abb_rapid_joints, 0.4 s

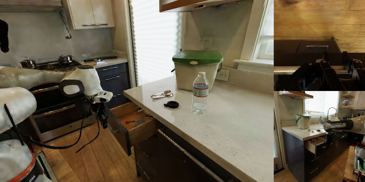R joints -63 -78 96 -154 93 108 -24, 371 104 -87, 7 0 -100, 25 97 2, 32. Camera 77 -487 380, 64 65 -40, 69 -72 -8
MoveAbsJ [-63.5,-77.7,95.9,-153.9,93.3,108.2,-23.6], vmax, fine, tool0;
g_MoveTo 31.6;

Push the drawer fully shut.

MoveAbsJ [-73.8,-81.4,97.5,-145.2,97.3,113.7,-26.3], vmax, fine, tool0;
g_MoveTo 30.9;
